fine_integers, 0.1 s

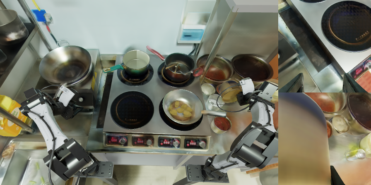R 389 -514 349, 75 -17 -64, 13 -91 39, 10. L 247 370 407, 57 -42 -71, -58 -81 1, 47. Camera -131 45 1083, 57 3 -82, 4 -100 -1
38944,-51404,34898,25654,4042,11216,982,24723,36992,40705,25721,-8222,10546,4742

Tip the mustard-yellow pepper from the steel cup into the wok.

37372,-54097,32365,27057,5895,8643,0,24728,36975,40719,25713,-8227,10551,4676
